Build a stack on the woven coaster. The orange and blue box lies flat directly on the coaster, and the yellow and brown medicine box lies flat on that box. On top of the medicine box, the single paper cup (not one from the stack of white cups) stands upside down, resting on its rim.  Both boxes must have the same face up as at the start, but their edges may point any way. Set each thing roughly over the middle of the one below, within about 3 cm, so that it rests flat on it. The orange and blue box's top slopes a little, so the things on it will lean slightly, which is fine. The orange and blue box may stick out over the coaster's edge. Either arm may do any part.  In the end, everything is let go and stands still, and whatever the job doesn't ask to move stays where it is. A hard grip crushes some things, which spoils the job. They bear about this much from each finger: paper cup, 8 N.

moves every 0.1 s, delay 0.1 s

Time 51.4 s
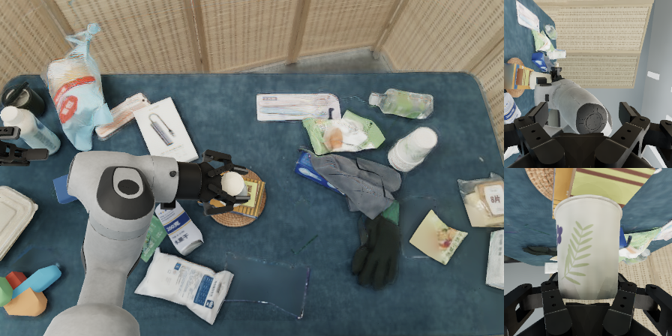C569 R503683304587547510493492599051e484596198 L409645310600500505500400500085e401572236

R499504506
R499501507
R499499507
R498498506
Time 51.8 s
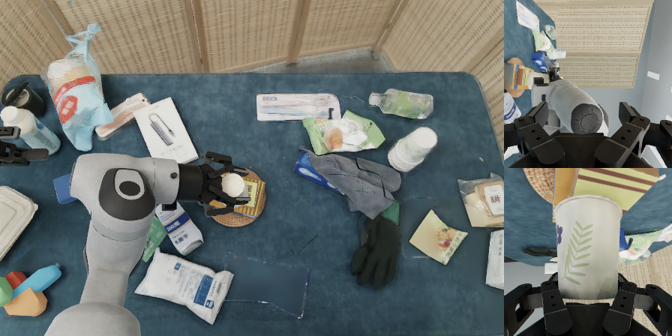C569 R503684304588547510493492599051e484597198 L409645310600500505500400500085e401572236

R498498506
R498498506
R499498505
R499498503
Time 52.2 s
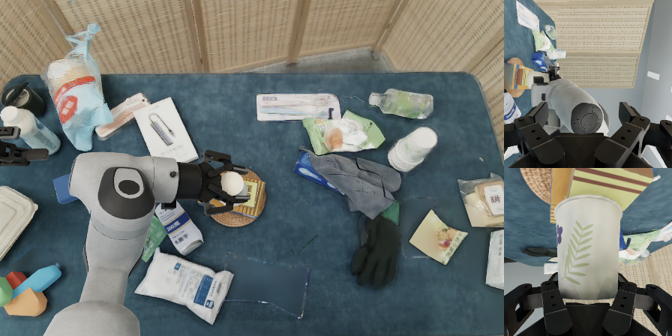C569 R503684305588547511493491599051e484598199 L409645310600500505500400500085e401572236

hold
R500498498
R500499497
R500499498
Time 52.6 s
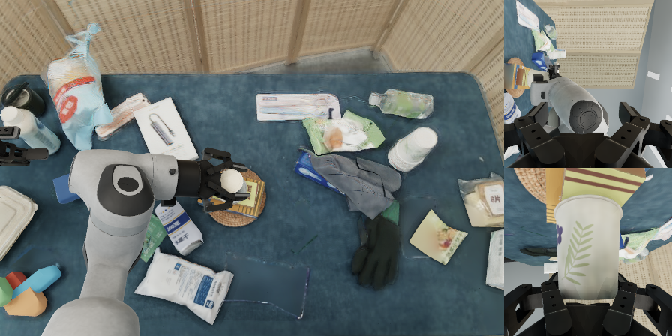C569 R503684306588546510493491599051e483599200 L409645310600500505500400500085e401572236

hold
hold
hold
R500499499500500500534
